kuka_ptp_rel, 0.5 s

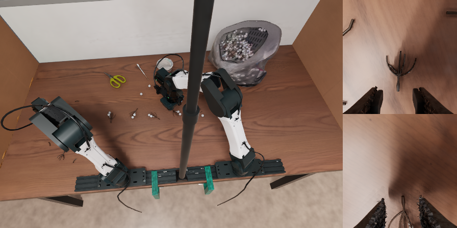R joints 38 124 89 -47 0 -1, 345 15 28, 10 8 -99, 62 -78 0, 27. L joints 46 102 58 -28 -7 -19, 233 532 46, 12 31 -94, 92 -38 -1, 27. Camera -199 43 879, 51 -3 -86, -8 -100 -2

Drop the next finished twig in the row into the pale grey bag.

R: PTP_REL {A1 0.00, A2 1.30, A3 -1.07, A4 2.30, A5 -0.12, A6 -0.31}
R: GRIP(27.0)
